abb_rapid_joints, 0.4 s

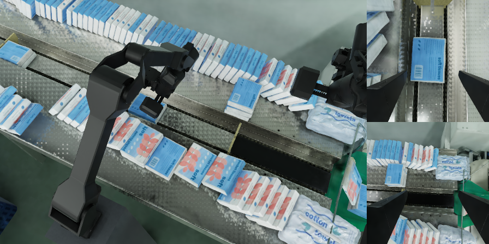R joints 12 109 99 -53 3 9, 459 -158 323, 47 4 -88, 6 -100 -2, 86. L joints -4 139 93 -48 -23 -96, 421 290 80, -4 40 -92, 100 3 -3, 86. Camera -1 -13 864, 43 21 -88, 43 -90 0
T_ROB_R: MoveAbsJ [12.3,109.0,99.2,-52.6,3.5,8.6], vmax, fine, tool0;
T_ROB_R: g_MoveTo 85.7;
T_ROB_L: MoveAbsJ [-4.0,139.1,93.5,-48.4,-23.2,-95.6], vmax, fine, tool0;
T_ROB_L: g_MoveTo 86.0;

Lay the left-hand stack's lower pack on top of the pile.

T_ROB_R: g_MoveTo 86.0;
T_ROB_L: MoveAbsJ [-3.5,139.8,93.1,-47.8,-22.8,-94.5], vmax, fine, tool0;
T_ROB_L: g_MoveTo 85.9;
